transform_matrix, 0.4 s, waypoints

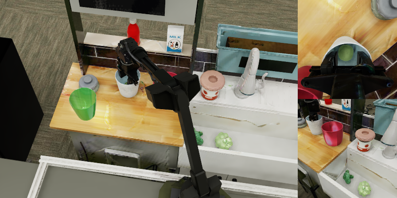R 341 244 209, 6 5 -100, 71 70 8, 35. Camera -338 68 1091, 57 9 -82, 16 -99 0
matrix: -0.705 0.707 0.063 0.341 0.709 0.703 0.055 0.244 -0.006 0.084 -0.996 0.209; gripper: 0.035

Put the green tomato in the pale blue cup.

matrix: -0.717 0.694 0.070 0.340 0.697 0.715 0.054 0.246 -0.012 0.088 -0.996 0.252; gripper: 0.028
